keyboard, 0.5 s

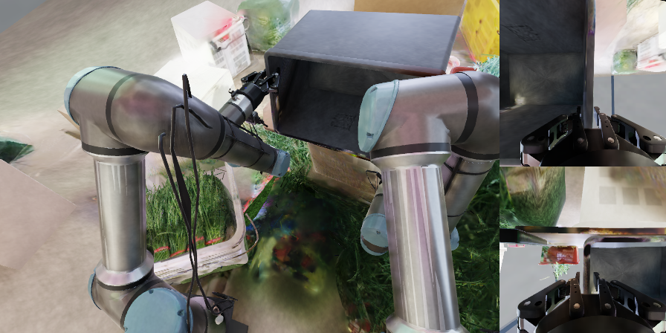R 340 641 490, 54 3 84, -84 -1 54, 33. L -30 475 738, 55 3 84, -84 -2 55, 32. Camera 729, -17 78 60, 98 22 0

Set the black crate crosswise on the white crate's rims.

R> a1 r7 s1 k1 x32 L> d1 r6 w2 k1 j1 x32
